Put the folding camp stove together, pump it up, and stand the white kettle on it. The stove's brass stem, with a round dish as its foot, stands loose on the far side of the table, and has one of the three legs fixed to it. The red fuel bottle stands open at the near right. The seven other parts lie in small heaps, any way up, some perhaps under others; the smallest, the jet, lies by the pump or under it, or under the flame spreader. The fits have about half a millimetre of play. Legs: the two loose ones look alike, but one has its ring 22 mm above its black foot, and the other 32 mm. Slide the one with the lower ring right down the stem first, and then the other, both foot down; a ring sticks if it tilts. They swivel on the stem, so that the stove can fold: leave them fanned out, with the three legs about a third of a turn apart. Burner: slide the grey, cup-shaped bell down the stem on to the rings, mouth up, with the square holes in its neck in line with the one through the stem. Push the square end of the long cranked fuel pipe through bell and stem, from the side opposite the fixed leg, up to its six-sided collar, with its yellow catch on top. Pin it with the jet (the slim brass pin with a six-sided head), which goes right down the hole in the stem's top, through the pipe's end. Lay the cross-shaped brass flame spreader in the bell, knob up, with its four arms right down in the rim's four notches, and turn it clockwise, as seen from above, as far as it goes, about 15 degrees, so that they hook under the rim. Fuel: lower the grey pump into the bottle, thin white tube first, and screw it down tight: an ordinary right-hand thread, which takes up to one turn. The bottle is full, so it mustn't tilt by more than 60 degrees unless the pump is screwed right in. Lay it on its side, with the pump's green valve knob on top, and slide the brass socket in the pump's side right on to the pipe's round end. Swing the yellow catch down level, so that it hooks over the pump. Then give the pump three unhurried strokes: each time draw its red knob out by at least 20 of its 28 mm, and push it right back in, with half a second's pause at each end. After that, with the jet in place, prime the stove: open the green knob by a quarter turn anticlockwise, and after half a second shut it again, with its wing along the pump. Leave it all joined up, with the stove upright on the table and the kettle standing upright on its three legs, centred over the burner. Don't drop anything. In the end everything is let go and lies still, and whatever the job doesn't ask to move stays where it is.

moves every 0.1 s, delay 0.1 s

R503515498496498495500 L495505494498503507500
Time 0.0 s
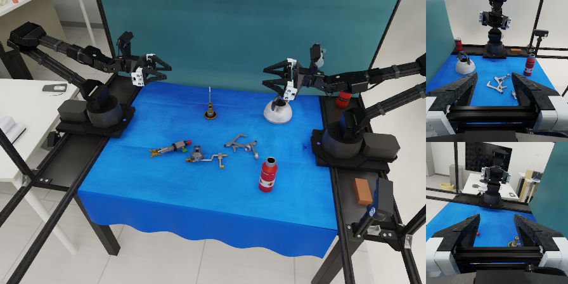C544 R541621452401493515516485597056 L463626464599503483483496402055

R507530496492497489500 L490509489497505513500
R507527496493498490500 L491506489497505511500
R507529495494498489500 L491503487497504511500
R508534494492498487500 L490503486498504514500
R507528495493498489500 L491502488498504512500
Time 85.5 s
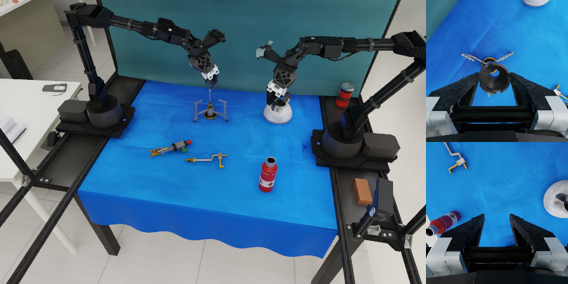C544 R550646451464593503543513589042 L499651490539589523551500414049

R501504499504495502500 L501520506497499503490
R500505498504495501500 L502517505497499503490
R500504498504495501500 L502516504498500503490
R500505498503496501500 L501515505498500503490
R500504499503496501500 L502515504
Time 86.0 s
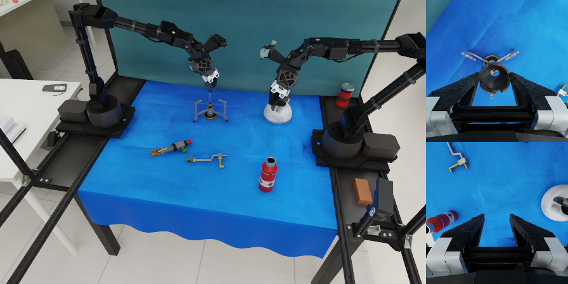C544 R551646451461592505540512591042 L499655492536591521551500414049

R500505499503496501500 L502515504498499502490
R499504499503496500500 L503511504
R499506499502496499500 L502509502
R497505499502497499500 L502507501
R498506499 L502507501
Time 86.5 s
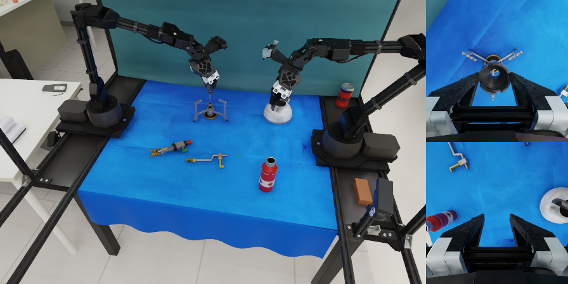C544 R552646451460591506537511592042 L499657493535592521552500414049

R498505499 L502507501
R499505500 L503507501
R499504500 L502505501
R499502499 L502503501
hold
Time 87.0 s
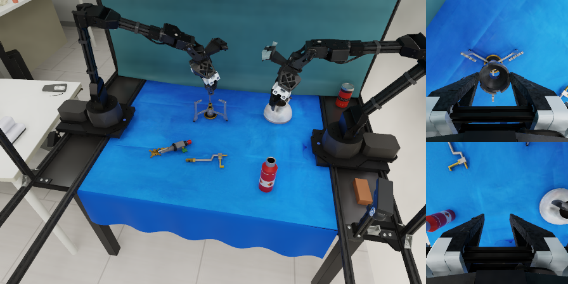C544 R551647450460592506536509593042 L499659493534592520552499415049

hold
hold
L501498499
hold
L501498500
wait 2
R503499499503497503500 L499514502500500502490
R506498498506493507500 L499529504499500505490
R508496497507491509500 L497538506499499507490
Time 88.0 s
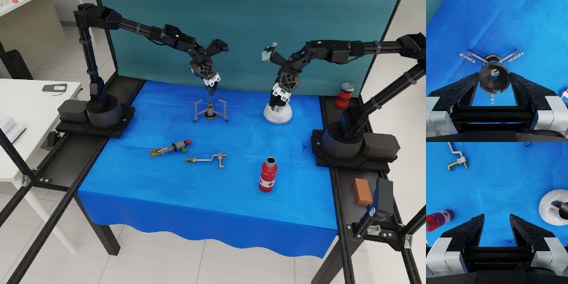C544 R552647450457590507532507594042 L500663494532593519552500414049

R510495497509490511500 L496528505499499505490
R511494497511488512500 L496514503
R500500499510497510500 L496506501
R488507503508507507500 L496504501
R481511505507512505500 L496503501
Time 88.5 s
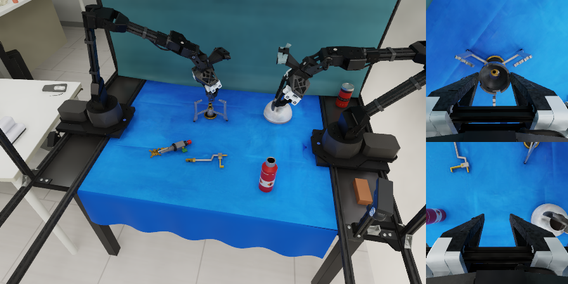C544 R553646450444581516526499597042 L500669495529594519552501415049

R479513507507513504500 L496504500
R478512508508514504500 L497503500
R477513508508514504500
R475513509509515504500
R474513510509516504500
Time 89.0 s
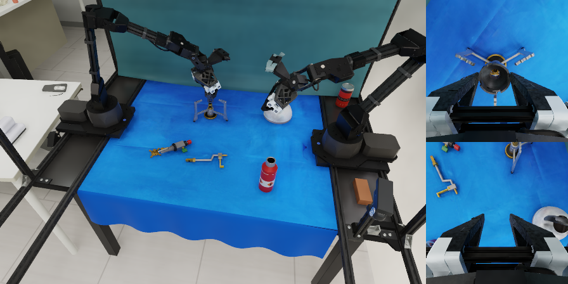C544 R543653452446575537549493587042 L499670495528594519552501415049

R472513510510517504500
R469510511510518506500
R468510511510518506500
R467509511510518506500
R467510510510518506500
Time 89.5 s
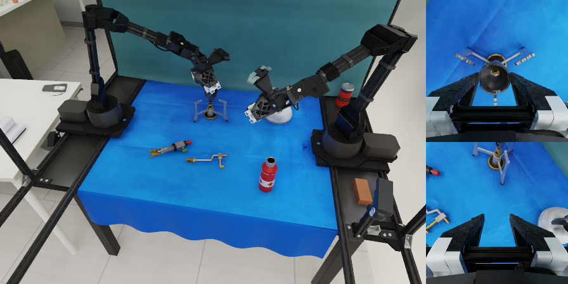C544 R531661456455566560572487568042 L499670495528594519552501415049

R467509511510519507500
R467508510510519507500
R468508510510519507500
R468507511510520507500
R469507510510520508500
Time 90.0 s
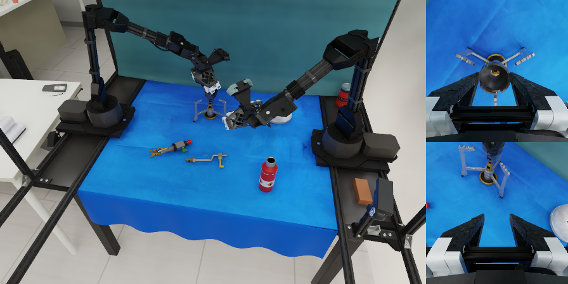C544 R517669460471554579589485543042 L499670495528594519552501415049

R469507511509520508500
R470506513509520508500
R471505514509521508500
R473504516509522508500
R483499512506516506500
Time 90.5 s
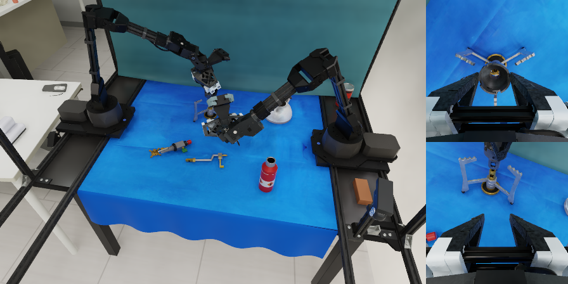C544 R504676462491541591598489515042 L499670495528594519552501415049

R485496511506514506500
R484495510505514507500
R484495509506513507500
R489492508504510506500
R492491508504509506500
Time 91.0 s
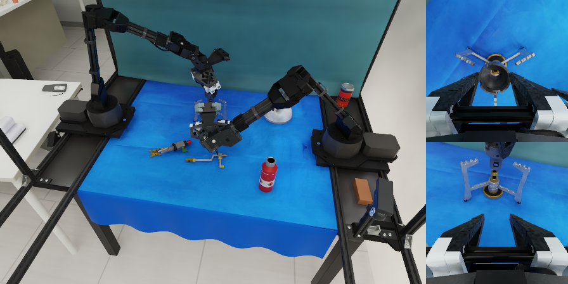C544 R498681464504535594600492498042 L499670495528594519552501415049

R492490507504508506500
R492490508504508505500
R492489508503508505500
R493488508503508505500
R493488508503508505500
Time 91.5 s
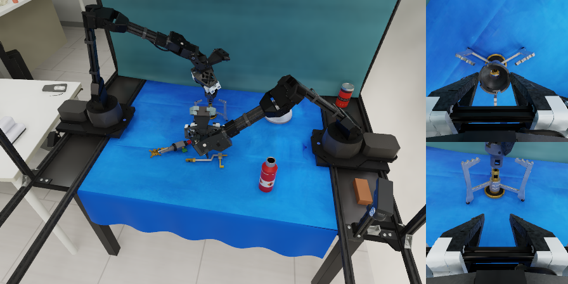C544 R495683465512532594599496489042 L499670495528594519552501415049

R494487507503507505500
R496485507502505504500
R497484506502503504500
R498484506502502503500
R499483505502502503500
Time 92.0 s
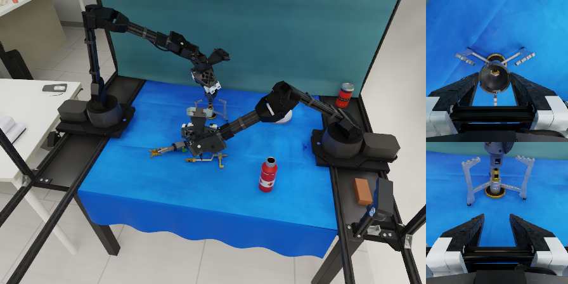C544 R493684466516531594599497484042 L499670495528594519552501415049

R499483506501502503500
R500482506501502503500
R499484504501501503500
R499485503501501503500
R499488502
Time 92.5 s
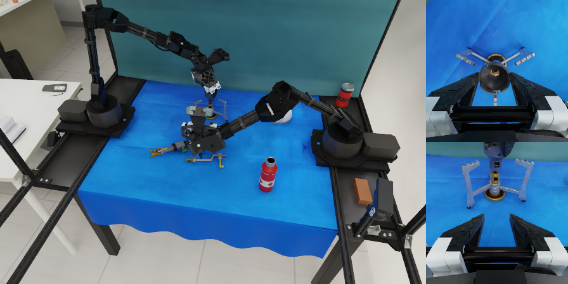C544 R493682467517529594599498483042 L499670495528594519552501415049

R498492501
R499496500
R499498499
R500500499
hold
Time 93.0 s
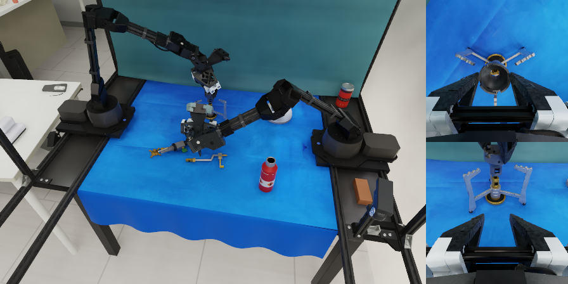C544 R493680467517530594598500483042 L499670495528594519552501415049

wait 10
L500501499
L500503500500500499490
L499506499
L498508499500500499490
L498506500
L498504499
L497503500
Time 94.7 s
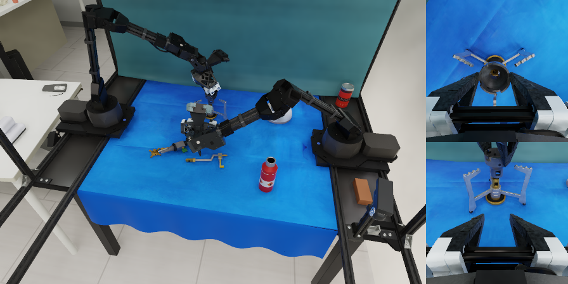C544 R493680467517530594598500483042 L499671495530593519552500414049

L498502499
hold
L499502499
hold
hold
hold
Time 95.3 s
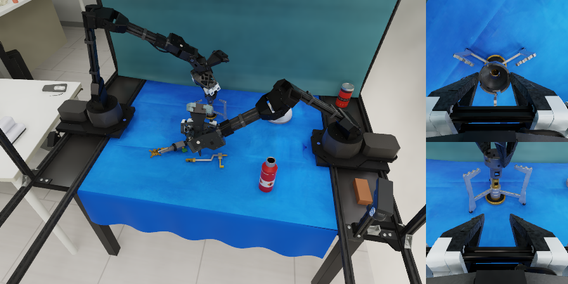C544 R493680467517530594599500483042 L499672495530594519552501415049

hold
hold
L500500499500500499490
L501499500
hold
L501498499
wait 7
L500501500
L500503500499500501490
L500505500
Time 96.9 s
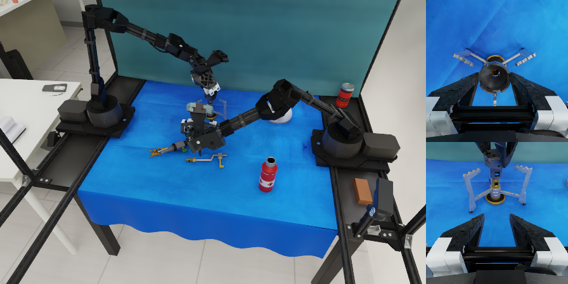C544 R493680467517530594599500483042 L499672495531593519553500415049

L499506500
L499508501500500502490
L499509501
L498511501
L498513500500500503490
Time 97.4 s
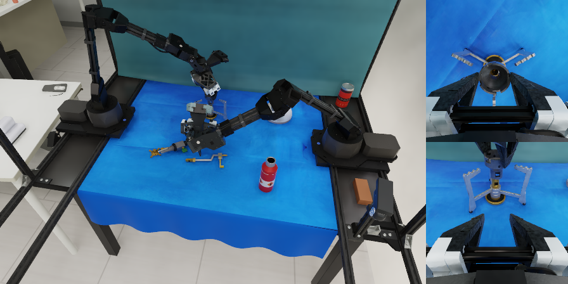C544 R493680467517530594599500483042 L499672495531593518553499415049

L498515501
L498516500500501502490
L499516500
L499516500
L499516500
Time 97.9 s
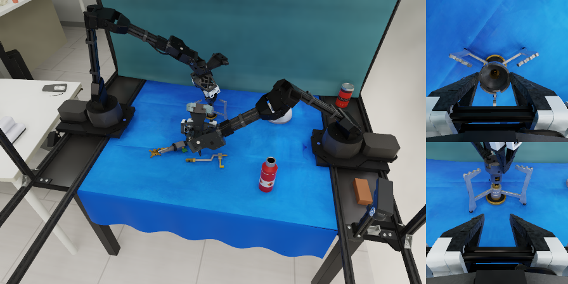C544 R493680467517530594599500483042 L499675495531593518552500415049

L499514500
L498513500
L498510500
L498510500
L498509500
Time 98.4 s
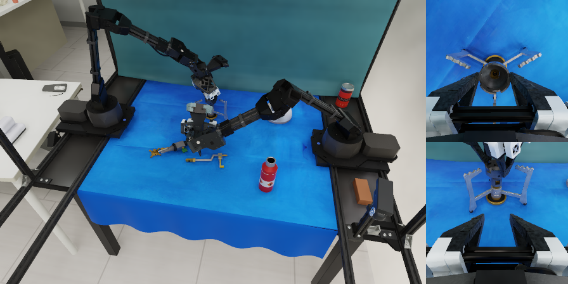C544 R493680467517530594599500483042 L499677495531593518552500414049

L498508500
L498508500
L498509500
L499506501
L499504500
L499502500
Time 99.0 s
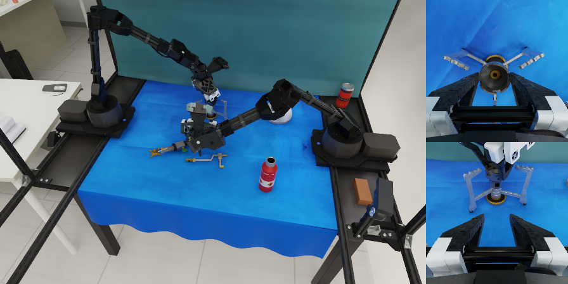C544 R493680467517530594599500483042 L499679494530594518552500414049

hold
hold
hold
L499502500
hold
hold
L500500500
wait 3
L500500501500500500514
L501499500500500500507
L500500500500500500505
L502498500
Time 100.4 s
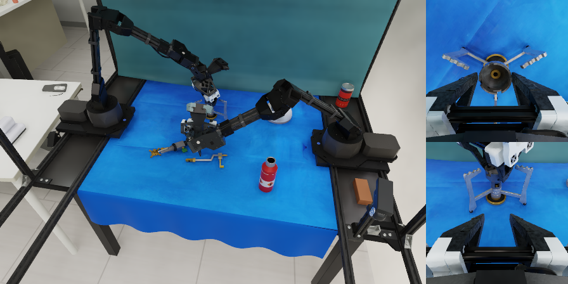C544 R493680467516530594599500483042 L498680495528594518552501414055

L503496501
L502497500
L502498500
L502497500
L502497500
L501498500
L501498500
L501498500
hold
L501497500
L501498501
L501498500
L501498500
hold
L501498500
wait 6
R509495497497493498500
R518489495494486497500
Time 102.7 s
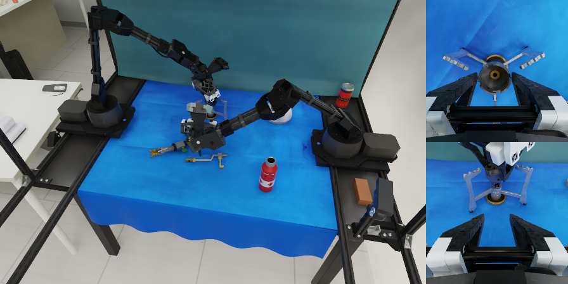C544 R494680467515530594599498485042 L499679494529594518552501414055

R524483493492482497500
R526482492492481496500
R528485492493481495500 L500490500
R529486493493481494500 L499480501
R528487494494481494500 L498475487500502500500
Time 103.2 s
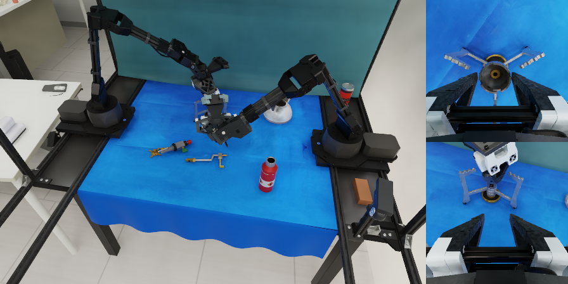C544 R505673464491541591599492514042 L498676495529594518552501415055

R526488494494482495500 L496476474500504500500
R521492496495486495500 L497482470500505500500
R519495496496488496500 L496488465500507500488
R519495497496489496500 L495492463499508500488
R519495495496488495500 L493495459500509501493
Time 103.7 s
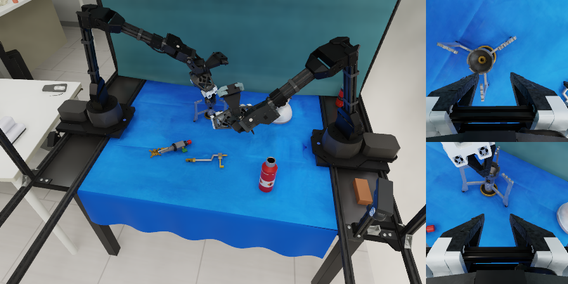C544 R514667461474550583593489536042 L497668483531594516545500411044

R514497497497491496500 L494498469500507501500
R514498497497491496500 L492502469500507502493
R517499497497490495500 L491504467500508502493
R520496496496488495500 L490504459500510502500
R514500496497492496500 L491505468500508502500
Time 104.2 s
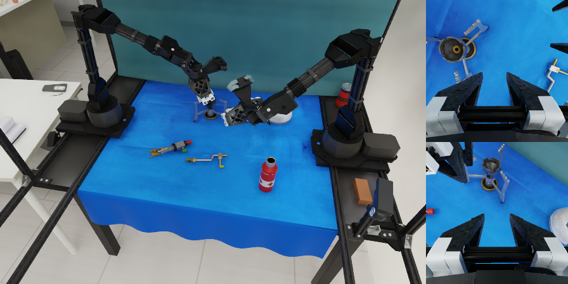C544 R521662459463556574585487552042 L496665467533594512533500405037

R514501496497492496500 L491507469500507502493
R517500496496490495500 L491508467500508502493
R520498494495488495500 L489510460500510502500
R515501496497492496500 L491510469500508502500
R515502497497492495500 L492513470500508502500
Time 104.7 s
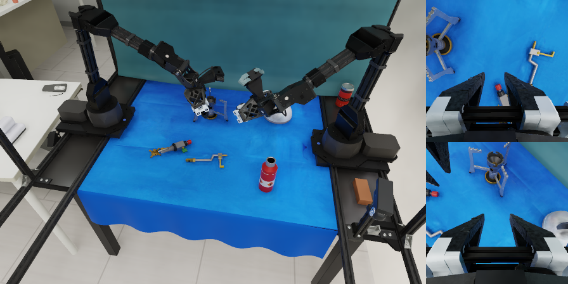C544 R527658457454561565576488564042 L494665452535593507519500402031

R516501496496490494500 L492518469501508503500
R518499495495488494500 L491520462501509503500
R514502499497493496500 L493517469501507503500
R514502500497493496500 L495519471501506502500
R516502499496492494500 L496525471500506502500
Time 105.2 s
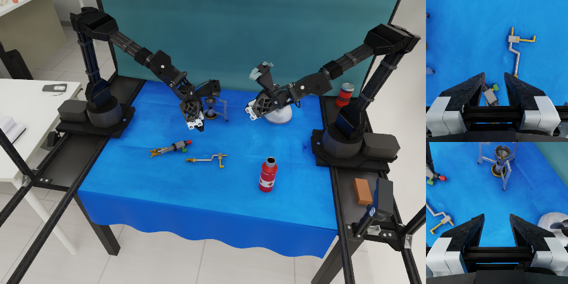C544 R534654454448566554564488576042 L491669439534594503509500400031

R518500498495490494500 L495528464500508501500
R513503500496494495500 L495522472500506501500
R513504499496493495500 L496528479501504501500
R515504498496491494500 L497536483
R516501498495491494500 L497542483501502501500
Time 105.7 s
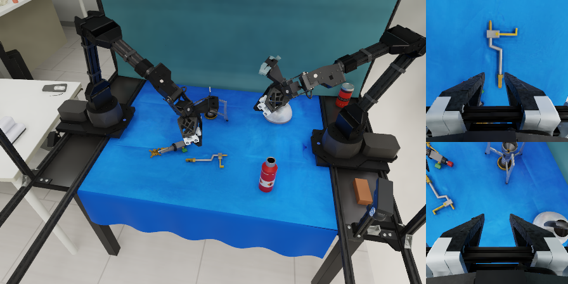C544 R541650453443571541550490586042 L490679428535594500502500400031

R518499497494489494500 L496531488501503502500
R519498496493488494500 L495519496501502502500
R512502497495493495500 L495512501
R510503497495494495500 L495511502
R510505496495492494500 L495511503501500503500
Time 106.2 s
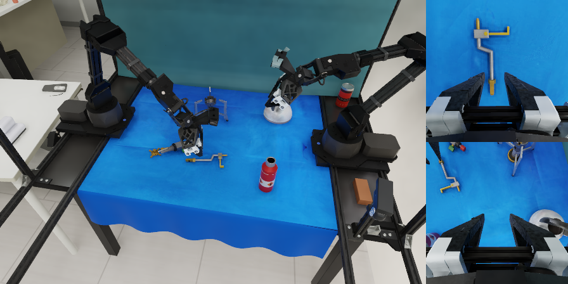C544 R549646450441576526534493594042 L490684424535594499499499400031

R511503499495493494500 L495511503501500503500
R506505500496497495500 L496508502
R503505498496498496500 L497506503
R502504498497497496500 L499503502
R503503499497497496500
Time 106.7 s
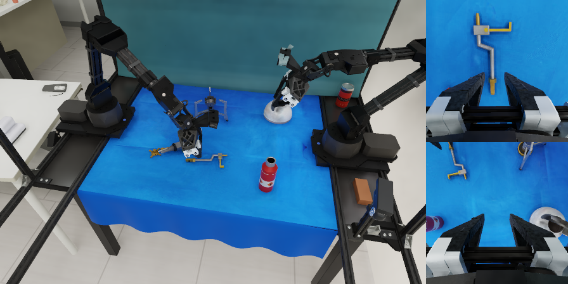C544 R553645449442580517524496597042 L489686424533594500499500400031

R503503500496497496500
R502502500496497496500
R500501501496497496500
R497501501497499497500
R495502501
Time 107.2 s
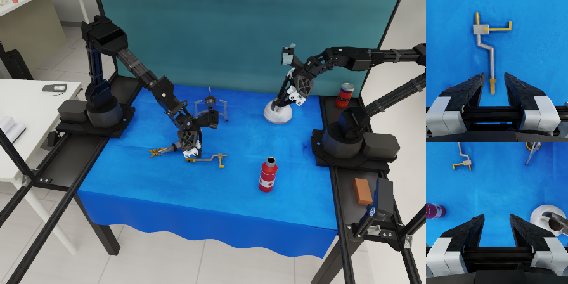C544 R557645449444582511517499598042 L489686424533594500499500400031

R494502501
R493503501
R493502501
R493503501
R494503501
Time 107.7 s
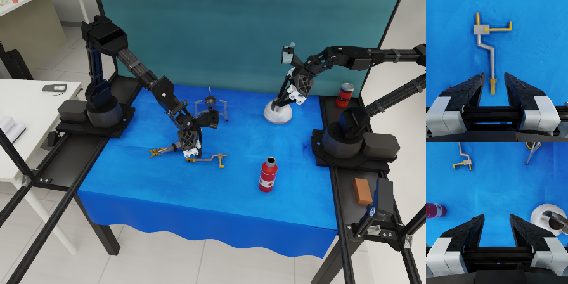C544 R556645448444582511518499598042 L489686424533594500499500400031

R496502501
R498501501
hold
hold
hold
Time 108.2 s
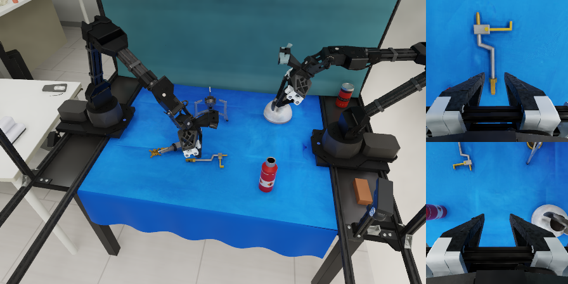C544 R555645449445583510518500598042 L489686424533594500499500400031

L500508501501500499500
L501515501501500498500
L501514501
L500513501500500498500
L500512501
L500512502
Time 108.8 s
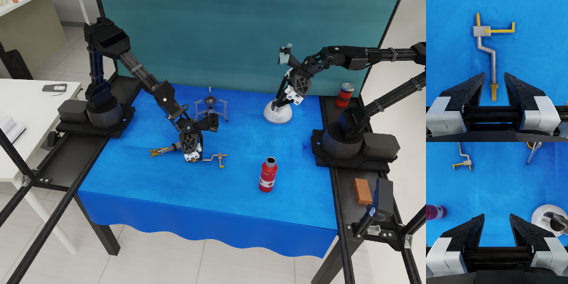C544 R555645449445583510518500598042 L490691425535594500499501400031

L500510501
L500510501
L500508501
L500507501
L500508501
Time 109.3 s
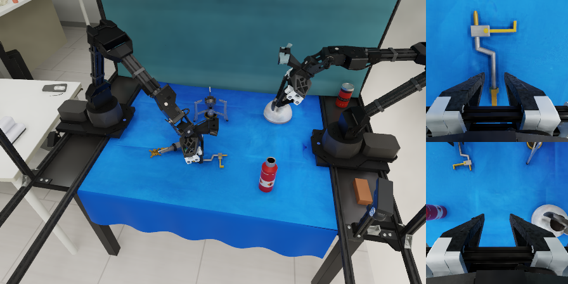C544 R555645449445583510518500598042 L490695425536593500498501400031

L501506501
L500504502
L500502501
hold
hold
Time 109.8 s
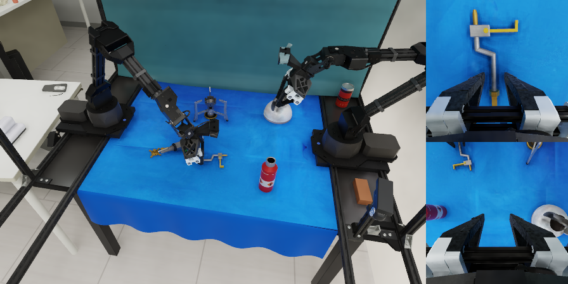C544 R555645449445583510518500598042 L491697425535594500499501400031

hold
hold
hold
L499500501500499500469
L499500501500499500469
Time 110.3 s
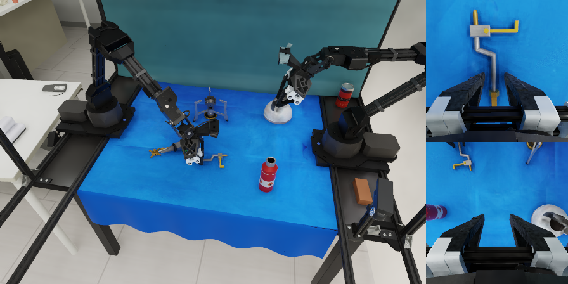C544 R555645449445583510518500598042 L491697425536593500500501400017

L499500500500500500483
L500500500500500500494
L500499499500500500494
L500500500500500500494
L500492499
L500484499
L500470499
L502457499
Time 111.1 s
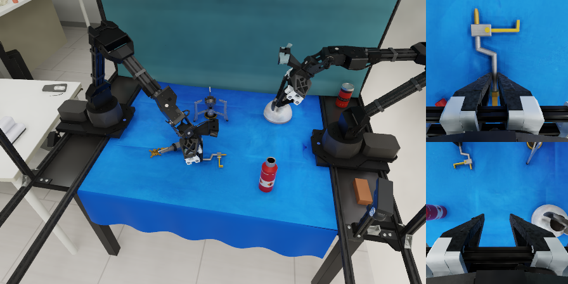C544 R555645449445583510518500598042 L489695426533594502501502400007

L505464496499501497494
L506476495498500497494
L505487495498501497494
L505488495498501497494
L506488496498501497494
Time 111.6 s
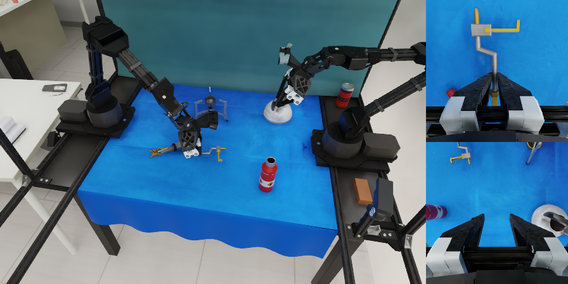C544 R555645449445583510518500598042 L489688427534594502501502400007

L505490496
L504491496
L503495497
L501497498
L501498499
